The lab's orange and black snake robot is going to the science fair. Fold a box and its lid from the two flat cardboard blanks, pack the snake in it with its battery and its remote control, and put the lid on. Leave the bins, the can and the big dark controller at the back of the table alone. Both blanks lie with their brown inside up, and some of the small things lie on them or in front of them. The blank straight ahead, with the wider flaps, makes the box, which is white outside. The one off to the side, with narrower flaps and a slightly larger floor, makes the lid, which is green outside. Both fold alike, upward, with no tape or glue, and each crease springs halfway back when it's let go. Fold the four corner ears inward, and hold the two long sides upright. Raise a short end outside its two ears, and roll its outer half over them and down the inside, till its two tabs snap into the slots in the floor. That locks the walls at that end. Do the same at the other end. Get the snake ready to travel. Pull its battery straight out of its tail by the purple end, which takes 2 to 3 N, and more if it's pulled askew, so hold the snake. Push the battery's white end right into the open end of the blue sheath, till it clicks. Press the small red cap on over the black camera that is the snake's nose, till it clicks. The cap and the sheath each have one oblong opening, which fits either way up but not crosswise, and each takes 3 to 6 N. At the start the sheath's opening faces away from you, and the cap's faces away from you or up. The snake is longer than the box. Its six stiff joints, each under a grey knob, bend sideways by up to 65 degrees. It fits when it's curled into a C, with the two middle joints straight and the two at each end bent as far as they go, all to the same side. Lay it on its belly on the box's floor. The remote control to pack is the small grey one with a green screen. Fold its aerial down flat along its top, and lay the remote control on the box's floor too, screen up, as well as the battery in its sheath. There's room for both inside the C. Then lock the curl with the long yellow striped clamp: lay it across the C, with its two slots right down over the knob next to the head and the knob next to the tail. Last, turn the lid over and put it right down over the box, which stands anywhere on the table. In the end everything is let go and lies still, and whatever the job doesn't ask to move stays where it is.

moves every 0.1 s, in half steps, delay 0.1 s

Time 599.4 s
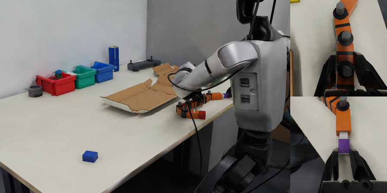C521 R591615564431571485481502598019e650567535 L559616546549576542567499426028e529575482

R540498513 L493502498
R519476507 L495502497498498501523
R504458505 L496502498498498501523
R492448499 L493472495500498500519
R484448500 L499436496
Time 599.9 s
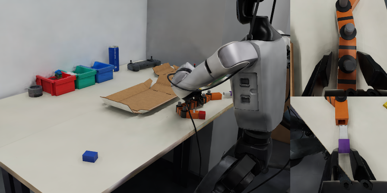C521 R597612566432572487482501598019e652564533 L556617545546578542569498428048e529575481

R487452500 L496410493
R492468499 L500434497
R481472495498496501490 L486452483505492496500
R470472489498492501490 L467456470507480496500
R474476491500492500490 L470460473507482496500
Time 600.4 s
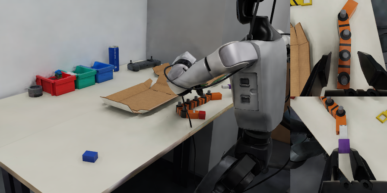C521 R594604565432572486480501598019e653561534 L552605542545578544572498431050e525571478

R464484486500490500490 L467470473509480498500
R453490482500486500490 L456478466510474497500
R452494477498484501490 L454482463510474497500
R453500475497484500490 L453478466512474498500
R448500473497484500490 L449478464512472498500
